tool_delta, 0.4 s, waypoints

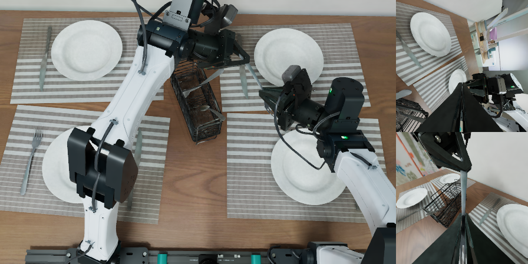R 175 703 348, -73 34 60, 66 12 74, 5. L 117 646 406, 86 50 8, 50 -81 -31, 2. Camera 907, 2 94 34, 100 -2 0

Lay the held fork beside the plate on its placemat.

R502501500500501500495 L500500490500500499536
